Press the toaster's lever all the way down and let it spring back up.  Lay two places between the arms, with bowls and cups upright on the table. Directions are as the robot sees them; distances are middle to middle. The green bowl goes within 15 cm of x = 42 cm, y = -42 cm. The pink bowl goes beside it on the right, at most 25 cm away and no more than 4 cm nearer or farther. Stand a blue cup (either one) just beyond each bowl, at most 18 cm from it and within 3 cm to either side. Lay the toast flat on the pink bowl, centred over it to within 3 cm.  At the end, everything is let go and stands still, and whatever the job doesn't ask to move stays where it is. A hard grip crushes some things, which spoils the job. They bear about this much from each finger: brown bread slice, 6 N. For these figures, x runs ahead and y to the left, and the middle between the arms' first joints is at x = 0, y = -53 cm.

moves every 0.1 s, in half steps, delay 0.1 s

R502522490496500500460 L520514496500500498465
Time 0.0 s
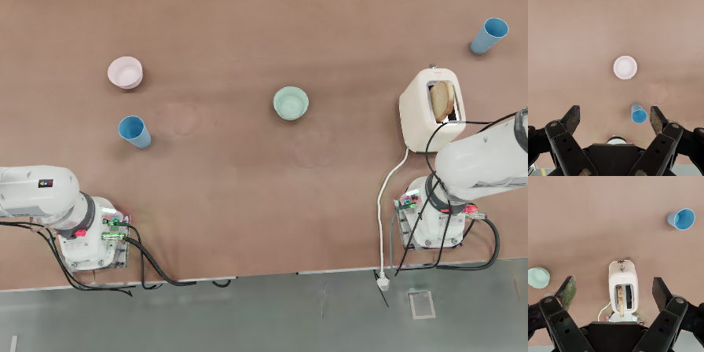C573 R624642451501600501600499493084e624600334 L363643428499600501600501499084e362598311

R504544478494498500460 L538530489500500498465
R505568466490498500460 L560546485500498496465
R505580460490498500460 L576554481502498494480
R507582452492496500460 L582556473502498494494
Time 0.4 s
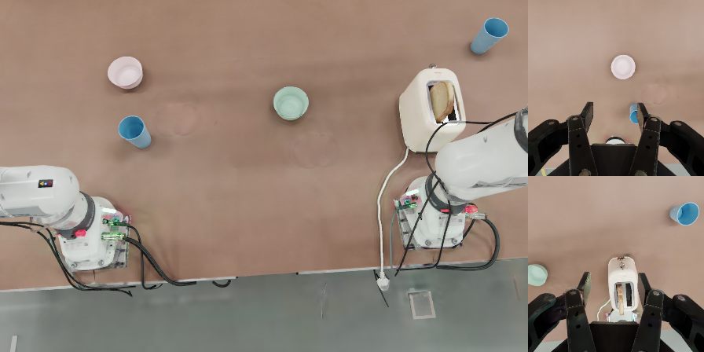C573 R624650448501600496600498493043e624599334 L369649428499600500600501499049e362598311

R509580448492496502462 L581552467504498492500
R511576442492496502476 L579550463504496492500
R513576442494496502491 L577550461504496492500
R513576442494494502500 L577550461504496492500
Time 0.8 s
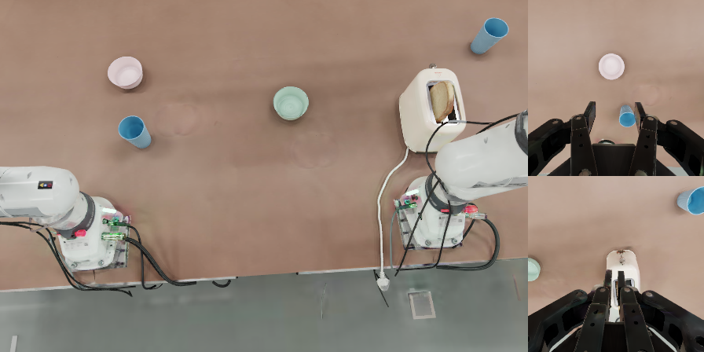C573 R624664443501599489600498494005e624599331 L380658425502600499600498499049e364598308

R513576444494494502500 L577550463504496492500
R511576444492494502500 L577550463504496492500
R513576446492496502494 L577550465502496492500
R513576448494496502514 L577550465502498492500
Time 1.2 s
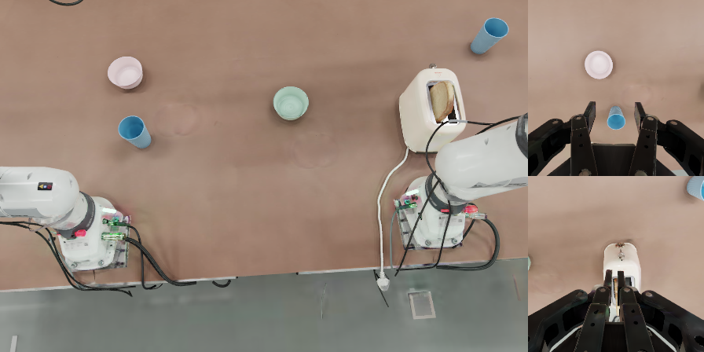C573 R625677436501598482600499496005e624598329 L392666422504600500600496500049e365597305

R513576448494496502500 L577550467502498492500
R513576448494496502505 L577548467504496492500
R513576446494494502493 L575548467504496492500
R513574448494494502486 L575548467504496492500
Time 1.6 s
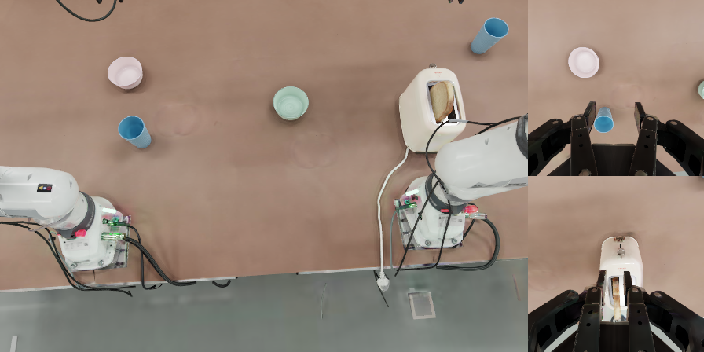C573 R626690429500597477600499497008e625598328 L403675419506600500600494500049e366597305

R513574448494496502500 L575548465502496492500
R513566452494496500500 L575548467502496492500
R513560458494496500500 L575548469502496492500
R513552464496496500500 L575548471502496492500
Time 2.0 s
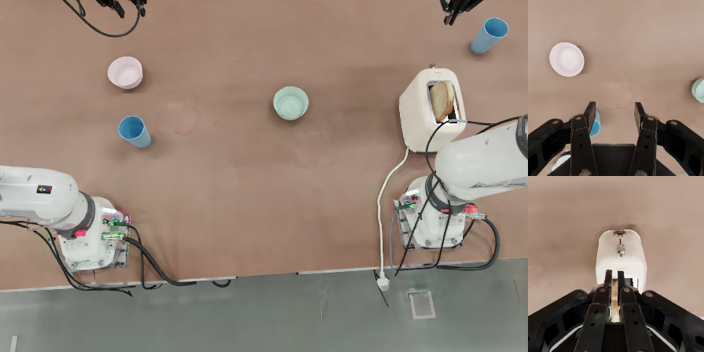C573 R626702422500596471600499498005e625598328 L414684415509600500600491501049e367597304

R515550470496496500494 L578550473502496490500
R516548474496496500514 L578552477502496490500
R518546478496496500500 L580554479500496492500
R516542482496496500505 L580556479500496492500
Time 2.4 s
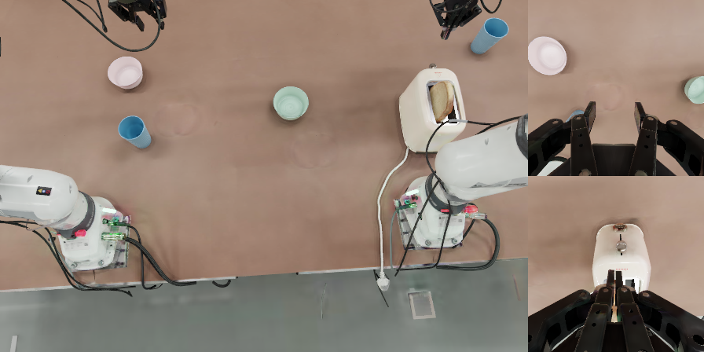C573 R627709418500595468600500499012e625598329 L425691412511599501599489502049e369598305

R516540486498496500493 L582556481500496492500
R516536488498496500486 L584556480500496490500
R516534488 L582556481500496490500
R516532488498496500500 L582556481498498490500
